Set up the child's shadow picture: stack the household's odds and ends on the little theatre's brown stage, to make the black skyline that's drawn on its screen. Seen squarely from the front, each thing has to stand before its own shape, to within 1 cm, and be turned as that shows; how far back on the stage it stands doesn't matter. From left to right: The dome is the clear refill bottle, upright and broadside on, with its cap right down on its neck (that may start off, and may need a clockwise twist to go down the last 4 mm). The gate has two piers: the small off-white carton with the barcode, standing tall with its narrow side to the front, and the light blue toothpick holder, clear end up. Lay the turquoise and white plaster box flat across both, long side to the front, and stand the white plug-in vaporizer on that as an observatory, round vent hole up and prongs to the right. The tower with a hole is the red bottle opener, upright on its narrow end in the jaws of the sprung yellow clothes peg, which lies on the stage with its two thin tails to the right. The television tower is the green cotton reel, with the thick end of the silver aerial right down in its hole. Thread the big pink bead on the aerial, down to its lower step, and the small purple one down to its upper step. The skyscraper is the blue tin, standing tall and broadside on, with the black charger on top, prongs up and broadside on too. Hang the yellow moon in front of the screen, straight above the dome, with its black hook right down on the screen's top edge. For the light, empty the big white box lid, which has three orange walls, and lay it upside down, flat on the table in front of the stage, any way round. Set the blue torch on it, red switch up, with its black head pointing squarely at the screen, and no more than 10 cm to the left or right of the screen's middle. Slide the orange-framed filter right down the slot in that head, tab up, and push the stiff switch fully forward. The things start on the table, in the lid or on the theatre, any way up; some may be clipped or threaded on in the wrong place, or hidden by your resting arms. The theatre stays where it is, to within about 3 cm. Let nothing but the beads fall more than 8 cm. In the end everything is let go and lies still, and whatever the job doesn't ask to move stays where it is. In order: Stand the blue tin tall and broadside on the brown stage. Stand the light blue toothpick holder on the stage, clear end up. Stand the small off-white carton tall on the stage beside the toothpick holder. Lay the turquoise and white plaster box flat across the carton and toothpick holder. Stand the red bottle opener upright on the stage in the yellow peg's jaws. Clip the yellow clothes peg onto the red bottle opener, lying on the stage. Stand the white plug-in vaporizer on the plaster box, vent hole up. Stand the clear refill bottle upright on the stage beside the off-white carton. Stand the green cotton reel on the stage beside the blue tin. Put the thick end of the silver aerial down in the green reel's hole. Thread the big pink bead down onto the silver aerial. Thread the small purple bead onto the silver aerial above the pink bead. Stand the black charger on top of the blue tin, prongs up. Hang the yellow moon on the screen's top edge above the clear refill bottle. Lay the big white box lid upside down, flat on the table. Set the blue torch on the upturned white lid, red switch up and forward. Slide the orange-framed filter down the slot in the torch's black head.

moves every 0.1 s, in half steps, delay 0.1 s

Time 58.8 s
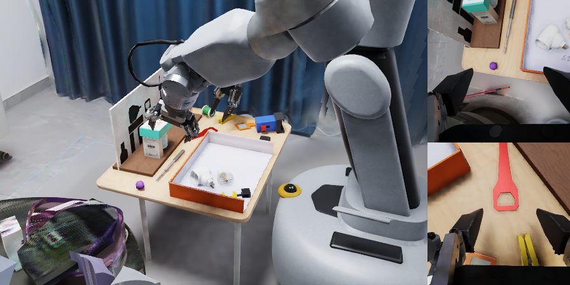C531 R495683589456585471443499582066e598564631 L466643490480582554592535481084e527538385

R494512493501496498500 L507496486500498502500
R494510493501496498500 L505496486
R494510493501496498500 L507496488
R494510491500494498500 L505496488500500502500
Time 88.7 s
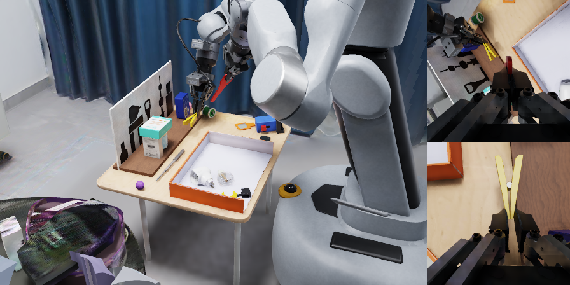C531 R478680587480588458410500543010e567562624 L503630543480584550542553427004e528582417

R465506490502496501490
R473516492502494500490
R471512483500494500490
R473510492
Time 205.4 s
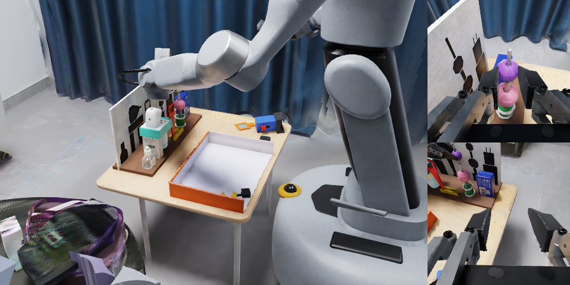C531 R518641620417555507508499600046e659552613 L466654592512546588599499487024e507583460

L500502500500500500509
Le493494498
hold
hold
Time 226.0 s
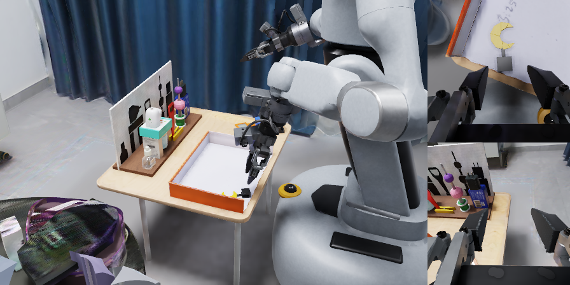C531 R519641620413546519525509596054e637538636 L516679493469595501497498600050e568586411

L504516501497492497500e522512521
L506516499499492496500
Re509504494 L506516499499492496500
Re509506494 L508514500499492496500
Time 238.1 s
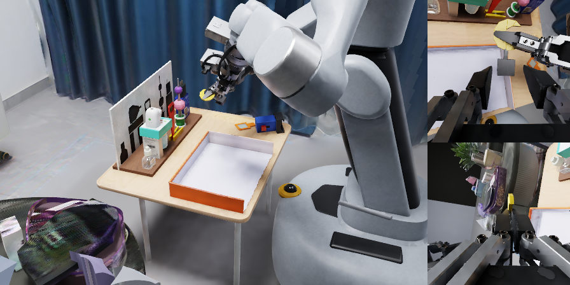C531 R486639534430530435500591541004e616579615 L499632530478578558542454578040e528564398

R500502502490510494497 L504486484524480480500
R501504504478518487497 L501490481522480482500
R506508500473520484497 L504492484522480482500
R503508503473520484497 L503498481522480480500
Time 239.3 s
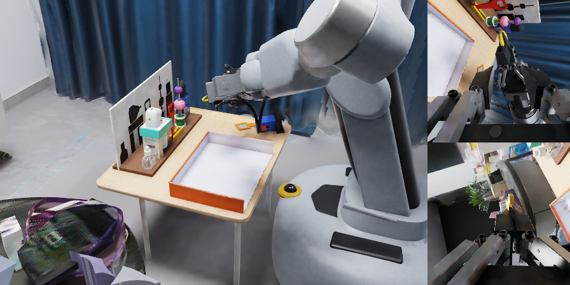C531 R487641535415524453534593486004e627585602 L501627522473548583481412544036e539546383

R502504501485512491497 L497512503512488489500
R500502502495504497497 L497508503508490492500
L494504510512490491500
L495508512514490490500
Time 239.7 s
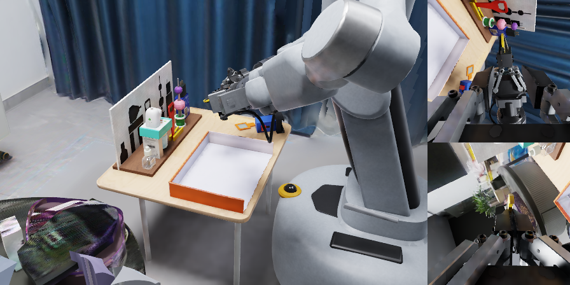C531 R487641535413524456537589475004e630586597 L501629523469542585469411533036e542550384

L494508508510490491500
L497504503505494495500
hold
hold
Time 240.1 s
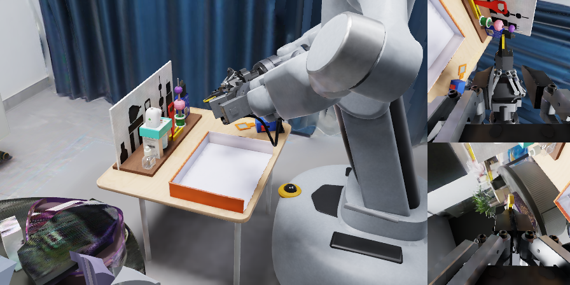C531 R487641535413524456537589475004e630586597 L500630524467539586463411526036e545554385

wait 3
L498506515500496500500
L494512526500492500500
L495510528500492500500
L495510520
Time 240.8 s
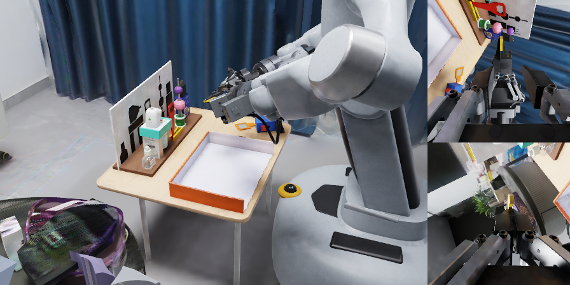C531 R487641535413524456537589475004e630586597 L499631528463538585462411524036e546558387

L499506513500498502500
L496506509
L499506511
L495506512
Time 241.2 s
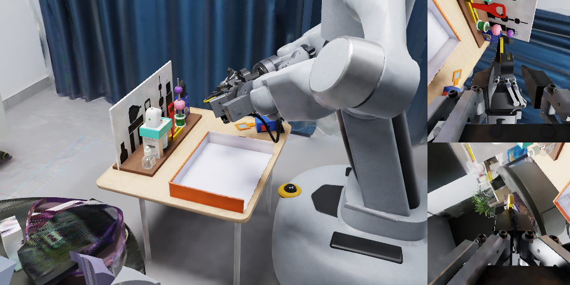C531 R487641535413524456538589475004e630586597 L498633530461538584462410523036e547562389

L497506511
L498506509
L498506509
L500504506498500500492
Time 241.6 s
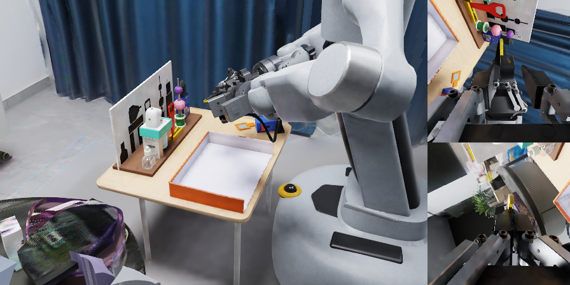C531 R487641535413524456538589475004e630586597 L497634532461538584462410523036e547564391

L501500504498500500492
L502498501500500500484
L502498501500502500484
L502500501500502500484
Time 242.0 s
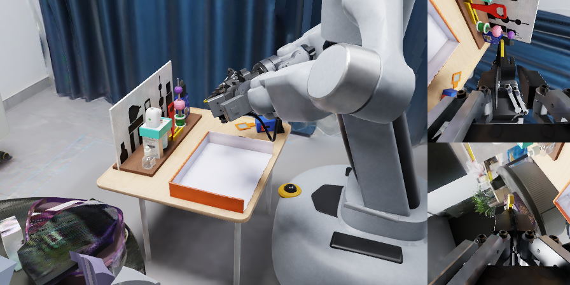C531 R487641535413524456538589475004e630586597 L497634533461538584462410524022e547565391

L500500502500500500488
L500498500500500500490
L500498500500500500494
L500500500500500500494
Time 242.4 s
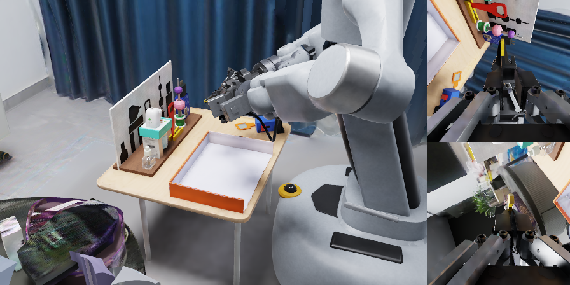C531 R487641535413524456538589475004e630586597 L497634533461539584462410524015e547565391

L500500500500500500494
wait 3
R500500500500500500518
R500500500500500500518
R500500500500500500514
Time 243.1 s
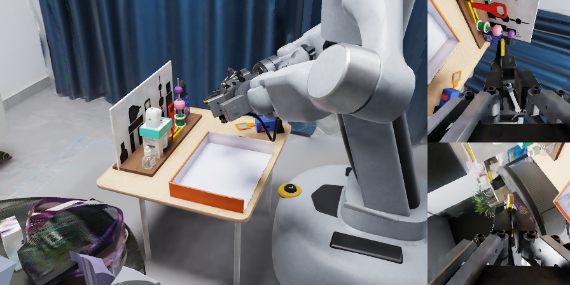C531 R487641535413524456538589475012e630586597 L497634533461539584462410524015e547565391

hold
hold
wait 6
R516494508
R535490516
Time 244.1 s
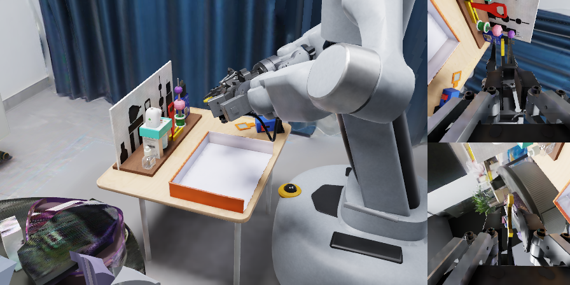C531 R488641535413524456538589475020e631585598 L497634533461539584462410524015e547565391

R550484527 L471498501494498491490
R557478529 L441496502488494484490
R554480528500502500500 L427482506489494488490
R548482535501504498500 L442486506488494486490
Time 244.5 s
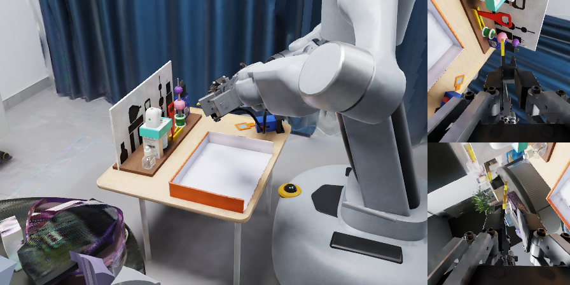C531 R498639541413525457538589475020e639579603 L490635533463547580455416528015e544566393

R547484546 L446490505488492484490
R544484553501504498500 L446488505488492484490
R526490531e527474508 L466490504494496493490
R518490533502502500500e522478507 L466490504494496493490
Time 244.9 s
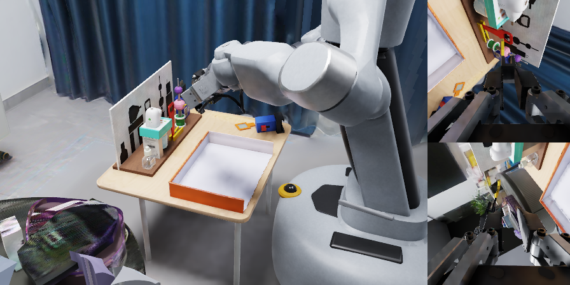C531 R508637550413528459540588475020e646570609 L480634533465558573444424533015e538568397

R519492553501504498500 L463500501488496484490e486526528
R526496570503506495500 L447490503488494484490e481532538
R514494540 L466492502494494491490
R510496539501504498500 L467494500492494492490
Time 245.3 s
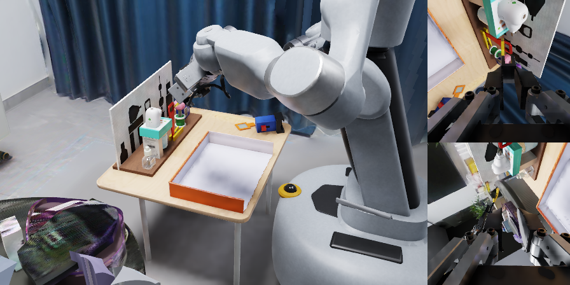C531 R512637560413531463541588476020e650563613 L473633533468567568436432537015e534573402

R512496555501504498500 L465500500488494484490
R514500571505506497500 L451492504488494484490e471530549
R509500543 L469496501494496491490e493530537
R506500542501504498500 L467496502494494491490
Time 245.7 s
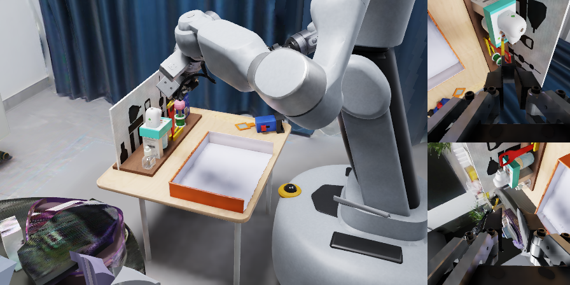C531 R514637571412534466543587476020e651558617 L466633534473575561429442540015e529576409

R506502558501504496500 L467502498486494485490
R507504577505506495500 L451492504488492484490
R503502547e507488502 L469498501493496489490e485520541
R502502543501504498500e508492498 L473502499491496490490e486522545
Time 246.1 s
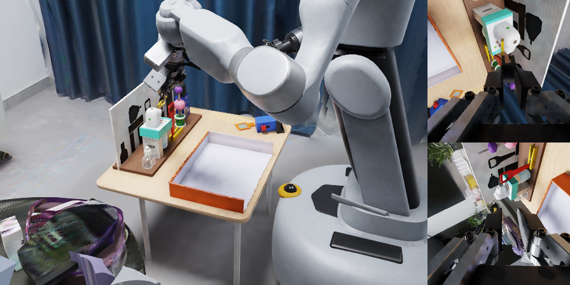C531 R516638583412537470545586476020e651553620 L459632534478581554422452541015e522578417

R504504559501506496500 L467504500488492484490
R504508575505506495500 L449494502488492484490
R503504545 L469500500491496490490
R505504544501502498500 L471504499491494490490
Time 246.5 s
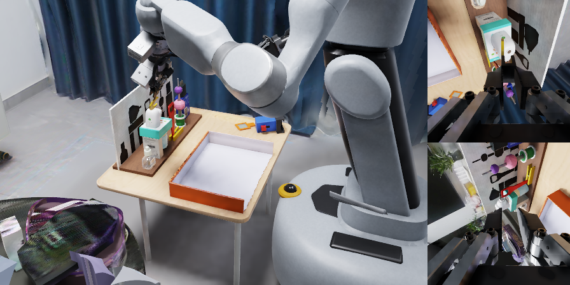C531 R516638594412540473546585476020e652550622 L452632534484587547417463541015e515580426

R506506558501504496500 L467506500487494483490
R503508580505506495500 L451498502485494483490
R503504545e505498497 L467502498491494490490
R503504545501502498500e507502494 L467506498491494490490
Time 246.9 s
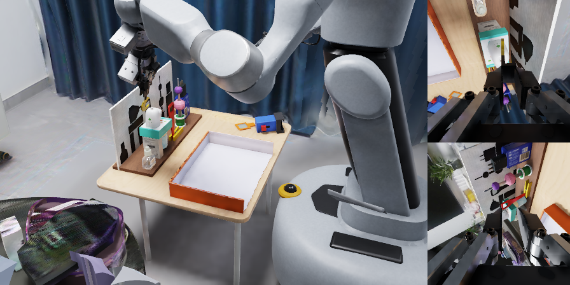C531 R517640605413543476548584476020e651547624 L446632534491592539412475540015e506576435

R504504557501504498500 L462510497488494484490e451468541
R504506567503506497500 L451502502488494486490e447460544
R502502549 L464506495489494488490
R500500523 L475514498491496490490
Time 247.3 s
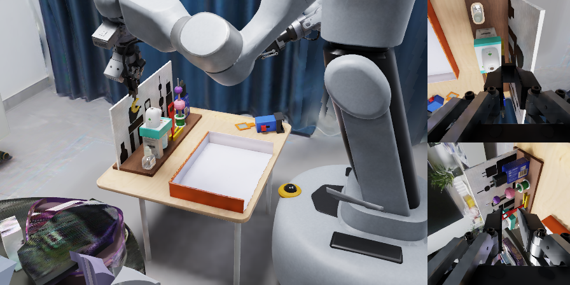C531 R519641615413545479549583475020e651546624 L438632534498595532409486538015e498571443

R496498509e504510491 L475520498493496489490
R496498501e507510488 L477518498494496491490
R500498498 L481516497494496493490
R501500498 L485512498495498495490
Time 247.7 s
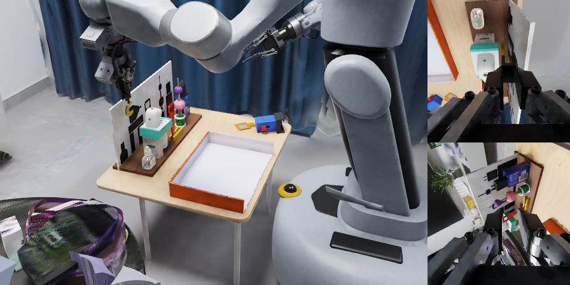C531 R518641618413545479549583475020e651547624 L433635534504596527407493537015e494568450

L487510497497498495490e484482518
L487510499497498495490e486482518
L487510497495498495490
L490510500497500495490
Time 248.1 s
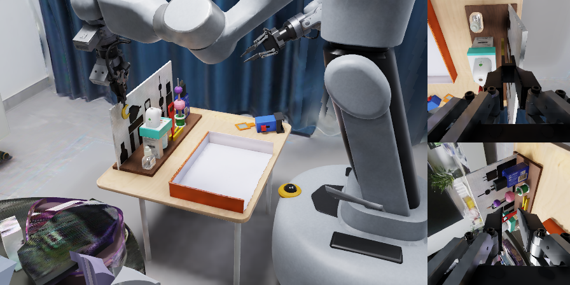C531 R519641618413545479549583475020e652547623 L430637534507597525407497535015e491565454

L494506500
L498504499
Re504508493
Re504506493
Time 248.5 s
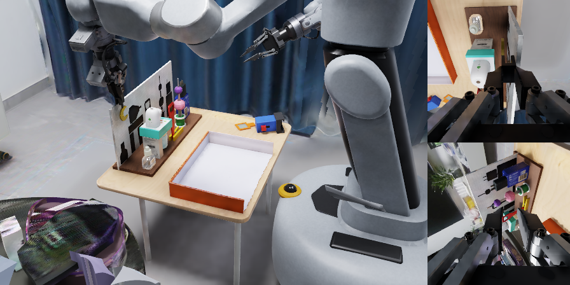C531 R518641617413545479549583475020e652547623 L429638534508597524406499535015e490564456

hold
hold
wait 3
L493498504494498501490
L482498511488498501490
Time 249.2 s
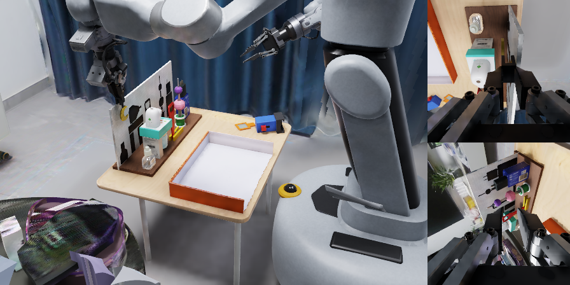C531 R518641617413545479549584475020e652548622 L429638534508597523406500535015e490563457

L481498513492500500490
L481504505
L488512493
L497512497
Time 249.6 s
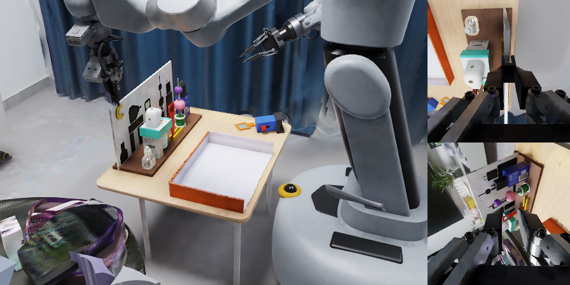C531 R518641617413545479549584475020e652548622 L426638536508598519406501535015e488560463

L498512499
L498514499
L500516498
L500516498
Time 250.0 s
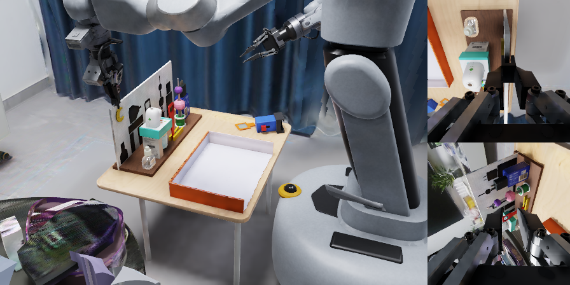C531 R518641617413545479549584475020e652548622 L425640536508598518406501535015e488560464

L500514498
L500514498
L500516498
L500514498
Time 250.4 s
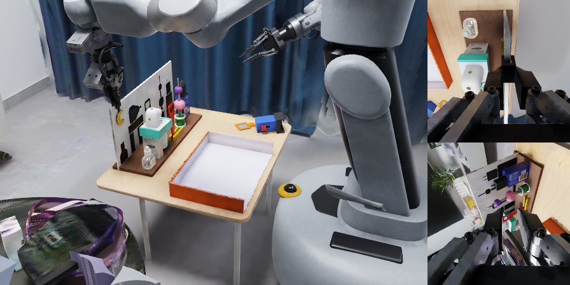C531 R518641617413545479549584475020e652548622 L425643536508598519406501535015e488561465

L500510498
L500506498
L500506500
L500504500
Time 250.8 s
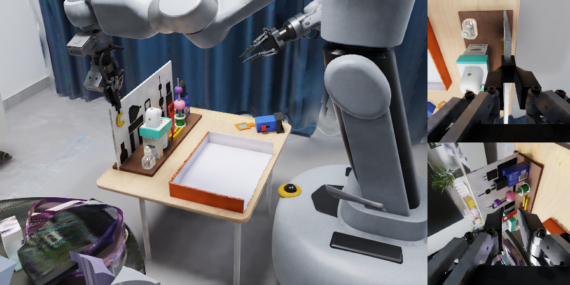C531 R518641617413545479549584475020e652548622 L425644536508598519406501535015e489561465

hold
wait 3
L500502498500500502516
L500502498500500502516
L500500498500500500513
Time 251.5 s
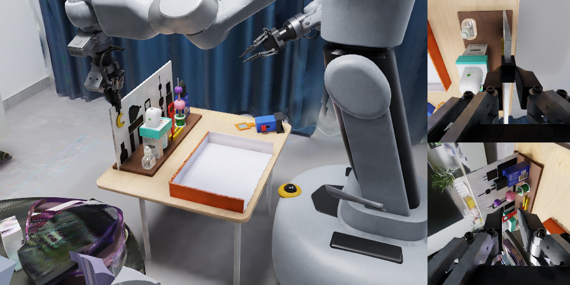C531 R518641617413545479549584475020e652548622 L426644536507598519406500535021e489562465

hold
hold
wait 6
R501512473503490489508 L499482496
R502524444504482476508 L497464495
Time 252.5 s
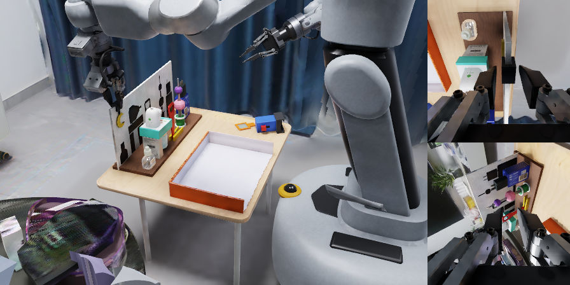C531 R519642616414547478551583476021e652548623 L426644535508598518406501535029e489562464

R495510454502486485506 L493468496
R494506460503484489500 L511470479
R501520456506480482500 L533470457
R495510462505482486500e484512504 L527474460
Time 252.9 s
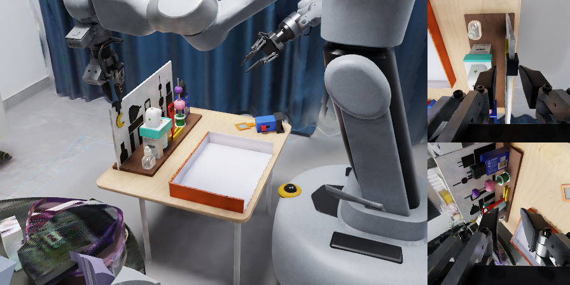C531 R520646607425559470565575485028e649547626 L427638531508598518406501534029e489561458

R496506468505484488500e488516501 L535486468503500503500
R496510468507484488500 L545498458503500505500
R493508465507480488500 L552506446
R496504474504488493500 L534500473503502503500
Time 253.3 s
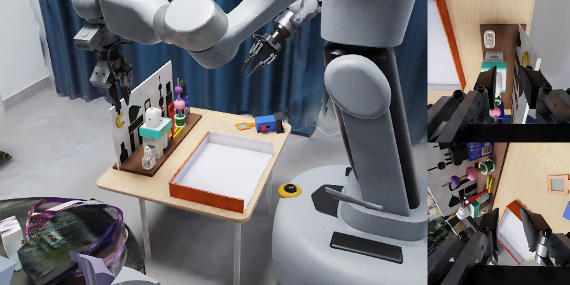C531 R521649600436568464574568498028e646549627 L434636521506598519406499533029e493564443

R495504479507488494500 L533500475506500509500
R501512471508482492500 L542504461509496512500
R494508467508480492500 L552510446509496512500
R497506478507488494500 L537502476506500509500
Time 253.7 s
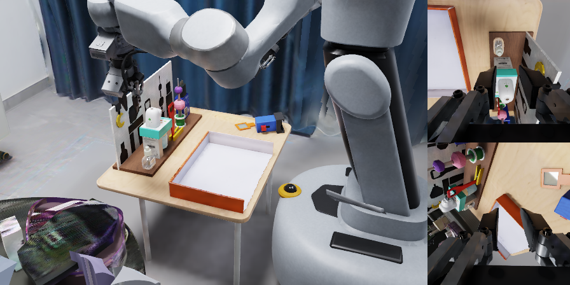C531 R521651596445574461578562510028e642551628 L441637512499597523405492531029e501567428

R494504477507488496500 L537500474507500511500
R499512471511484495500 L540502461510496516500
R495508464511480495500 L552512444510496514500
R496504476507488496500 L539504476506500509500e565522463
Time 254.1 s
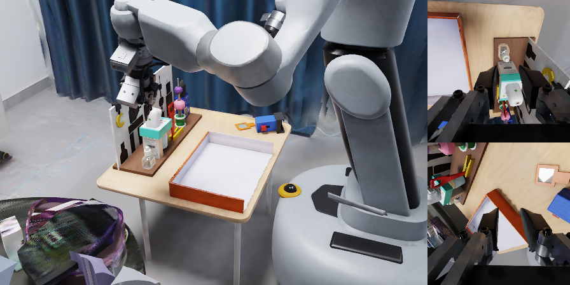C531 R521653591453580462579557523028e638555628 L448638504489595529406481528029e513568413

R493502479508488498500 L536504472506498509500e573526469
R500510473514484497500e475510506 L545504464511496512500
R496508466514480497500e470514505 L554514443510496514500
R498506476508486498500 L536504470506498509500e576514473
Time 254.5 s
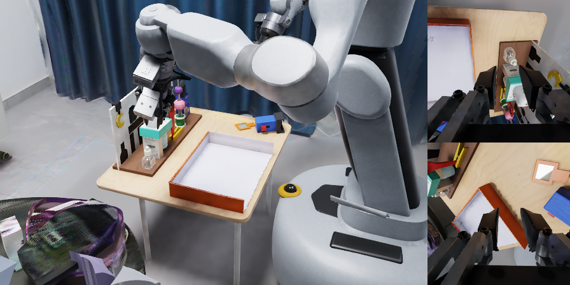C531 R522655587460584464577552536028e634557628 L456639496480592534407471524029e529570403

R495506479508490500500 L540506469503498505500e581522486
R500510473514486499500 L542504463509496510500
R495508464516482498500 L552512446507498511500
R494502475510488500500 L535504468503500505500e576504489
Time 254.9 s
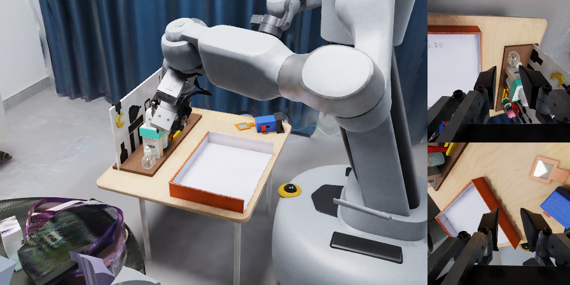C531 R522658583465588468574547549028e631560627 L464641488473588538409464520029e546571396

R494506468515486500500 L516500490e546530517
R499516463525478502500e471524493 L501496504
R496514441526474504500e468532485
R497516447528476503500
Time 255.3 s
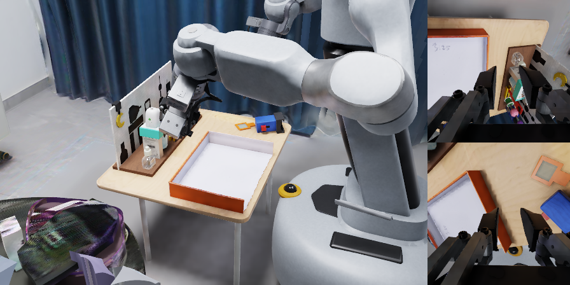C531 R522660578469592478567538564028e626565625 L467641486472588539410462520029e555573396

R496518443526478506500 Le519522518
R498520443527478508500 Le522526521
R500522440529478507500
R498524441529480509500
